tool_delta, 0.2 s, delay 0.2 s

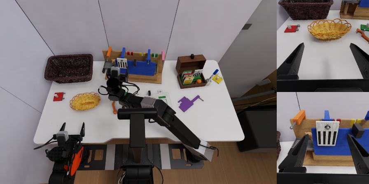R -99 644 532, 10 0 100, 100 0 -10, 76. L -337 759 239, -3 14 99, 100 -1 3, 94. Camera 855, 0 87 50, 100 0 0

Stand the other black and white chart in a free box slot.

R498501514501501500493
